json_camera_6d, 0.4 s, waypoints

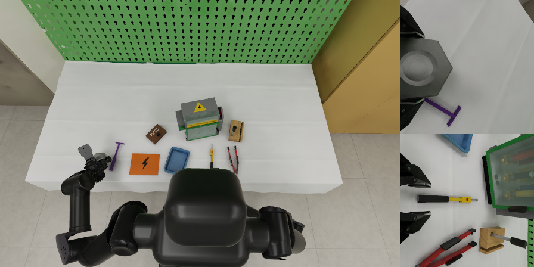R 68 221 1239, 2 -41 91, 100 3 0, 37. L -552 157 1238, -29 -10 95, 86 -46 22, 87. Camera 1269, 1 -43 -90
{"right": {"position": [0.068, 0.221, 1.239], "rotation": [0.025, -0.910, -0.414, 1.000, 0.029, -0.004], "gripper": 0.037}, "left": {"position": [-0.552, 0.157, 1.238], "rotation": [-0.414, -0.884, -0.217, 0.862, -0.458, 0.218], "gripper": 0.087}}

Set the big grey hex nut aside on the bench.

{"right": {"position": [0.068, 0.220, 1.239], "rotation": [0.024, -0.910, -0.413, 1.000, 0.029, -0.005], "gripper": 0.036}, "left": {"position": [-0.622, 0.174, 1.260], "rotation": [-0.421, -0.878, -0.226, 0.852, -0.469, 0.235], "gripper": 0.070}}
